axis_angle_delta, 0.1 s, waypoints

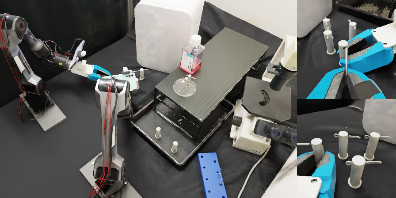R 367 109 19, 58 72 -38, 78 -63 -1, 17. L 320 149 54, 61 -66 -45, -74 -68 -1, 2. Camera -108 -562 904, 44 44 -79, 71 -71 0

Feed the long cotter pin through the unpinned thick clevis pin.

right position: 0.0 0.0 0.0; rotation: -0.94 0.01 0.35 0.4; gripper: 0.0
left position: 0.2 0.0 0.1; rotation: -0.40 -0.40 0.83 0.8; gripper: 0.0
